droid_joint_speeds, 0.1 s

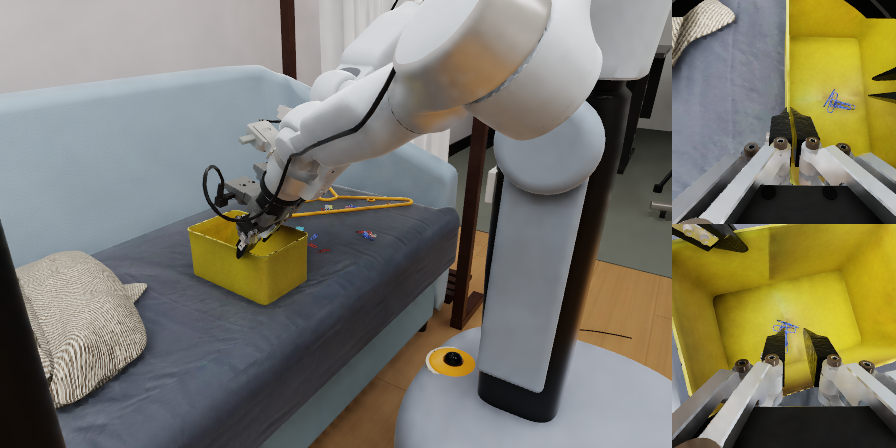R joints 4 89 -87 67 74 -26 9, 455 220 87, 25 45 -85, 95 -28 13, 17. L joints 68 -44 -2 -99 -60 27 -27, 430 307 88, 59 -1 -81, -2 -100 0, 3. Camera -156 846 484, 53 -75 -40, -82 -58 0

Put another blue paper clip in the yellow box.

[0.24, -0.05, 0.00, 0.19, 0.00, -0.19, -0.10, 0.82, 0.00, 0.00, 0.00, 0.00, 0.00, 0.00, 0.00, 1.00]
